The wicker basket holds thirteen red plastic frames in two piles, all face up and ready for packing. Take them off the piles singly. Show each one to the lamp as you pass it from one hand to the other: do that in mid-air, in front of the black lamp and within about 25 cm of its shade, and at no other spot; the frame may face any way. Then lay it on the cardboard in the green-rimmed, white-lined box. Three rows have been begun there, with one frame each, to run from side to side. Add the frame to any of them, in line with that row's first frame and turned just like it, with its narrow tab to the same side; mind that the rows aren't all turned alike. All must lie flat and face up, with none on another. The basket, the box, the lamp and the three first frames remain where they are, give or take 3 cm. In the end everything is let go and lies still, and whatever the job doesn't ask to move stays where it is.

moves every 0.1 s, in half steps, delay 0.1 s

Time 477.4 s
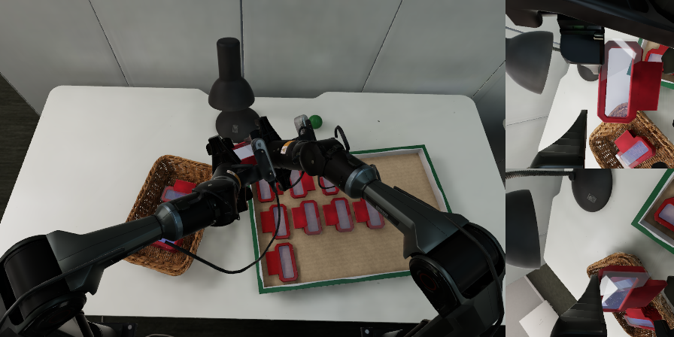C562 R506672352449575542536563432070 L492667344504573568533563430089

R589526547510462453490 L347590469444516551500
R622534556511452443490 L337604456432524545500
R642542556510444436490 L340606442425532538500
R656550548503440435490 L360594425424540520500
R661552539497438438490 L378586413422544504500
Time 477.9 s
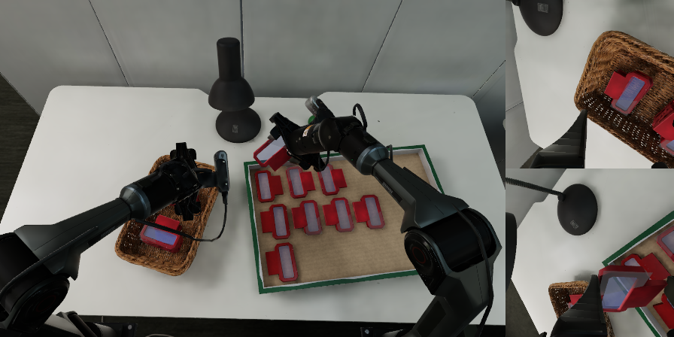C562 R529680363466588534576547455070 L461684337487594532504533406089

R666552527491438443490 L406570407431548485500
R667552517487438448490 L426558404439550470500
R665550504483440452490 L453540417455546460500
R664550497479442456490 L472528429467542456500
R648544487479446465490 L487516448479530462500
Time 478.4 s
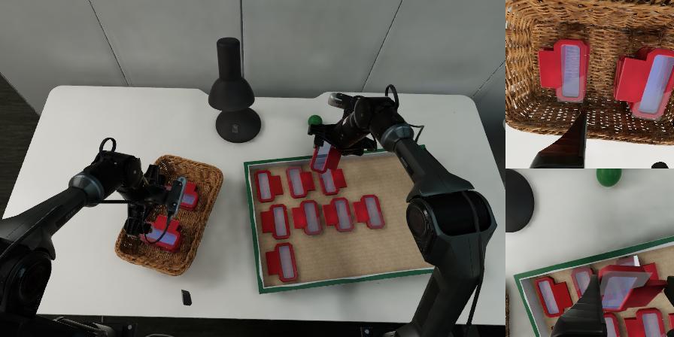C562 R558690367486597519598517486070 L446694324506600500479501402089

R636538483477452472490 L496510459487522467500
R602526483480464480490 L501506470491512480500
R572516484484474487490 L503504477493508490500
R541506487490484493490 L503504480493504496500
R521498493494492497490 L501506479492502497500
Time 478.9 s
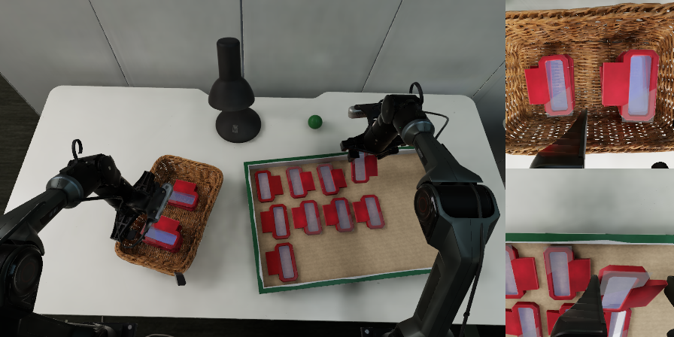C562 R581698365498600505599501513070 L444695321521598495468501405089

R510494496 L501506479492502497500
R507494496 L501506479492502497500
R508494494 L503504483492500497500
R508494494 L503504489
R507496496 L501502493
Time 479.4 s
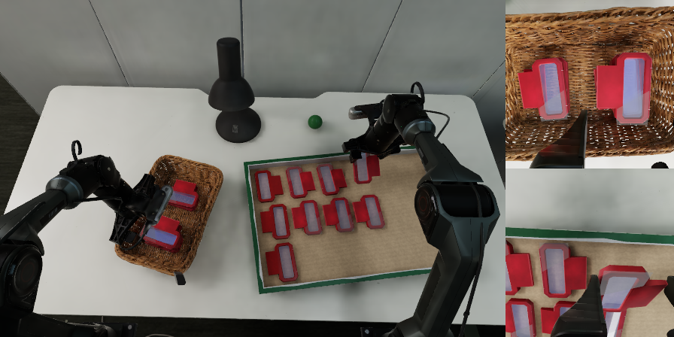C562 R581698365499600504599501515070 L445695319522597492468499405089

R506496497 L500504497
hold
hold
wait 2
R500512503497500500490 L497522503
R500526503 L494544503499502501500
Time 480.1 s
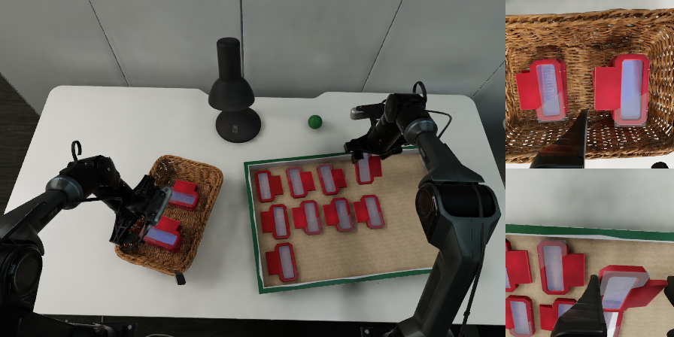C562 R582697365499600503599501515070 L445696318522597490468498405089

R500550503490500499490 L492558506
R501570501487500499490 L490560510501502504500
R501576501486500497490 L493540510
R501572501487500499490 L496520510
R500554503493500499490 L497506508
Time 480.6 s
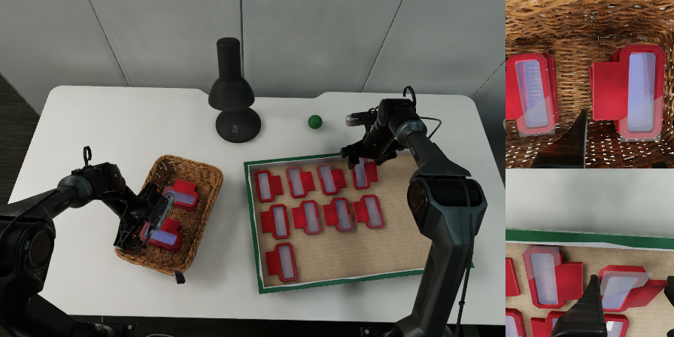C562 R582708365499600496599501515070 L443705318521597488467495406089

R500546503494500500490 L499502507
R499540499 L499502507
R500536497 L500502506
R499528496 L500500503503500500472
R499524496 L499500501500500500472
